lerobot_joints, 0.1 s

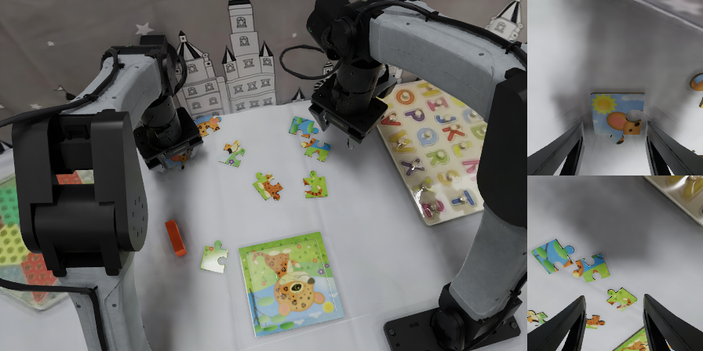R joints 12 108 84 -67 0 68, 340 -154 85, -1 0 -100, -82 -57 1, 53. L joints -13 127 96 -60 0 -31, 403 135 14, -3 1 -100, 30 -95 -1, 56. Camera 7 67 684, 43 -11 -90, -25 -97 0
{"right_j1.pos": 12.3, "right_j2.pos": 108.4, "right_j3.pos": 84.5, "right_j4.pos": -66.9, "right_j5.pos": -0.3, "right_j6.pos": 67.6, "right_grip.pos": 54, "left_j1.pos": -13.3, "left_j2.pos": 126.9, "left_j3.pos": 96.1, "left_j4.pos": -60.5, "left_j5.pos": 0.0, "left_j6.pos": -30.8, "left_grip.pos": 57}

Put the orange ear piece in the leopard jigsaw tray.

{"right_j1.pos": 12.2, "right_j2.pos": 108.4, "right_j3.pos": 84.2, "right_j4.pos": -66.7, "right_j5.pos": 0.1, "right_j6.pos": 67.4, "right_grip.pos": 55, "left_j1.pos": -13.2, "left_j2.pos": 127.3, "left_j3.pos": 96.2, "left_j4.pos": -60.3, "left_j5.pos": 0.1, "left_j6.pos": -30.4, "left_grip.pos": 57}
